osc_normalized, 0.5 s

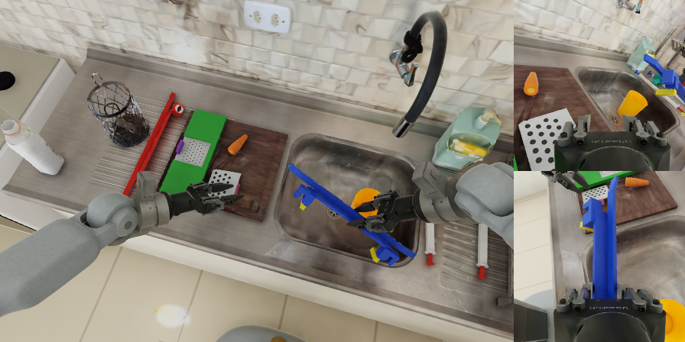R 456 -55 254, -4 56 -83, 96 -22 -19, 38. L 456 239 219, 57 -71 -41, -54 -70 46, 51. Camera 173 102 1025, 40 11 -91, 27 -96 0

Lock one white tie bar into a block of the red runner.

[-0.126, 0.091, -0.056, -0.129, -0.255, 0.036, 1.00, 0.054, 0.384, 0.017, 0.067, 0.073, 0.145, -0.03]
